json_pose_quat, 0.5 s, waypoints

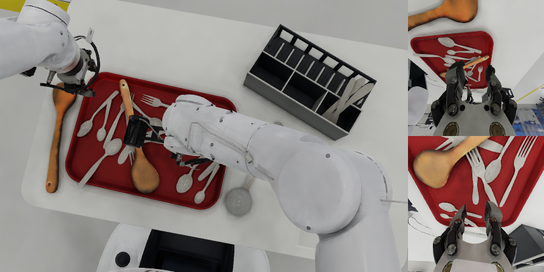R 355 83 66, 0 18 -98, 100 0 0, 41. L 441 314 134, -1 -5 -100, 100 -7 0, 45. Camera 227 -11 998, 16 4 -99, 22 -98 0
{"right": {"position": [0.355, 0.083, 0.066], "rotation": [0.063, -0.703, -0.706, -0.063], "gripper": 0.041}, "left": {"position": [0.441, 0.314, 0.134], "rotation": [0.015, 0.733, 0.680, -0.018], "gripper": 0.045}}

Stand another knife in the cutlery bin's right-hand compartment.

{"right": {"position": [0.354, 0.083, 0.014], "rotation": [0.063, -0.700, -0.709, -0.062], "gripper": 0.035}, "left": {"position": [0.441, 0.313, 0.134]}}
